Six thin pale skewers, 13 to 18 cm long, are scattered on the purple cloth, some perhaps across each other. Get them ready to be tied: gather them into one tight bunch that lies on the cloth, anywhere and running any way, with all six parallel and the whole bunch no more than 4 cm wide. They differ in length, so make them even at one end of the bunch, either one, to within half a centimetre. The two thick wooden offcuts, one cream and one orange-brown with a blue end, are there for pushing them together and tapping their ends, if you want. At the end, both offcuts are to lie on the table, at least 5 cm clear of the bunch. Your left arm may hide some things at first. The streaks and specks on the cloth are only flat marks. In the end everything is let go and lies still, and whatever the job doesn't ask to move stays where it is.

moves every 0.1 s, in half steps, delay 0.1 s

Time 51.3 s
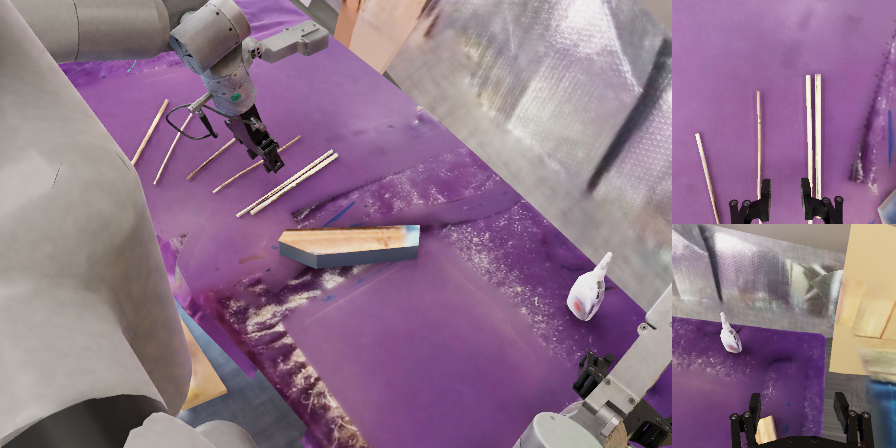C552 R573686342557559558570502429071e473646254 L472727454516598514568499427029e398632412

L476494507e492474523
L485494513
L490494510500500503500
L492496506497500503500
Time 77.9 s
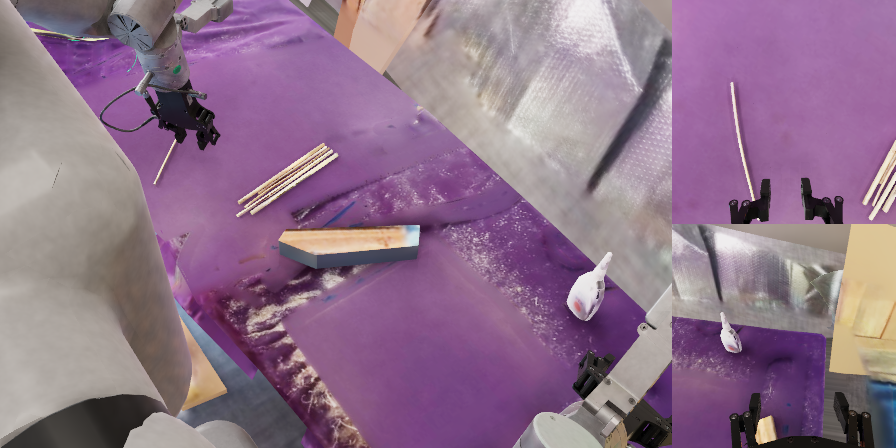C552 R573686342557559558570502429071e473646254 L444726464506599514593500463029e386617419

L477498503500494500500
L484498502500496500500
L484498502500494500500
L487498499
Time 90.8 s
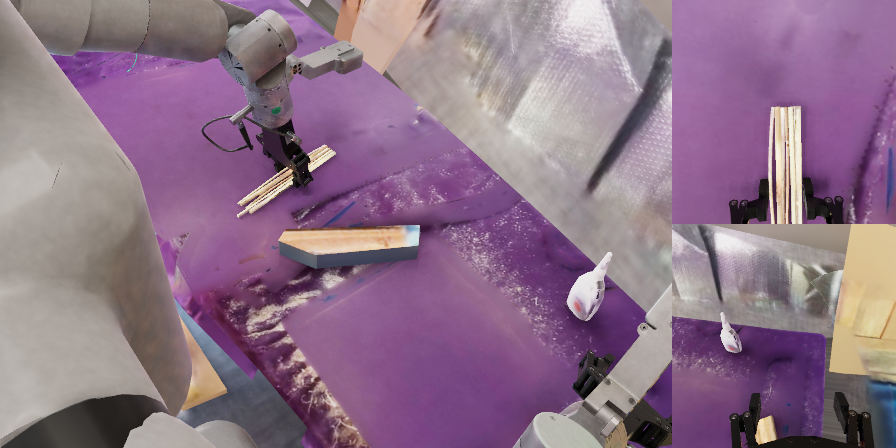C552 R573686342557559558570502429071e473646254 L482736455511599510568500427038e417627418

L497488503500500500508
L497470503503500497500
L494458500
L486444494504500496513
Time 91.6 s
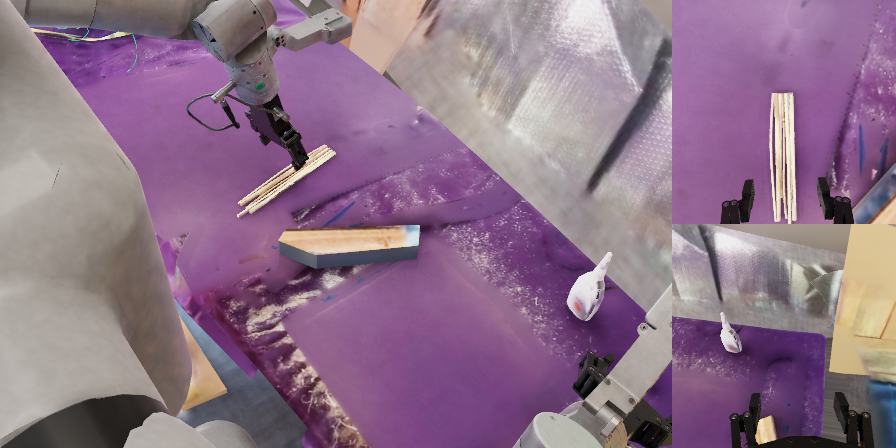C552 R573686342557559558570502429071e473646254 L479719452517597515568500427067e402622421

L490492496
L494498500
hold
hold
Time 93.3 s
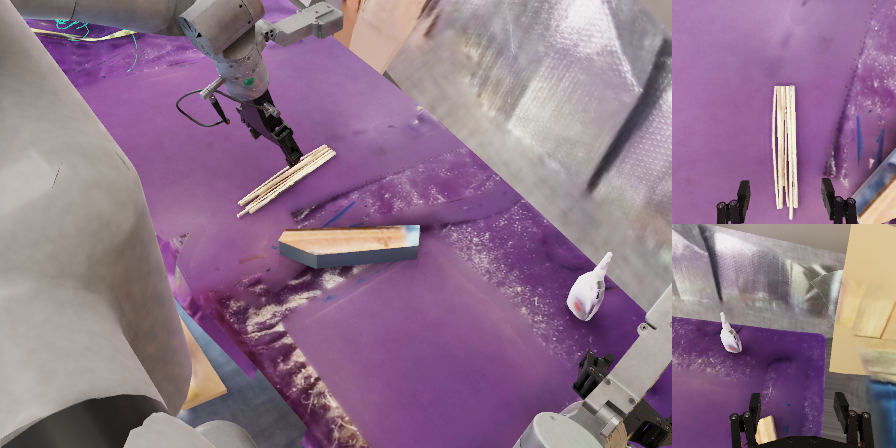C552 R573686342557559558570502429071e473646254 L478718451517597515568500427069e399620422

hold
hold
hold
hold
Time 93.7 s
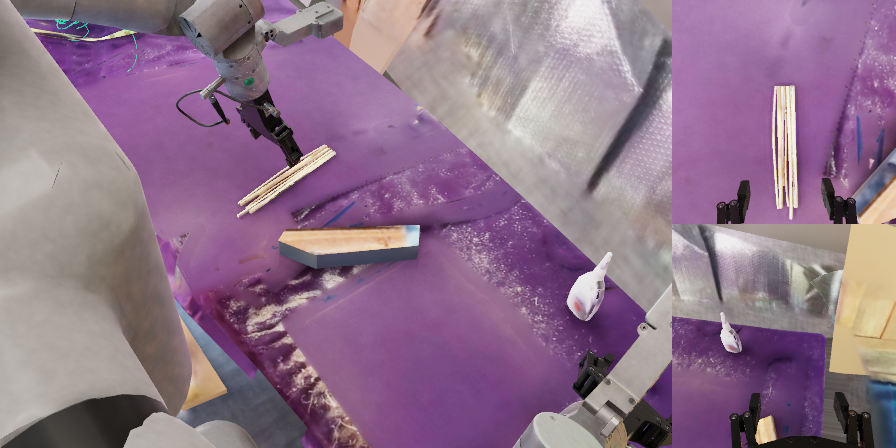C552 R573686342557559558570502429071e473646254 L478718451517597515568500427069e399620422

done
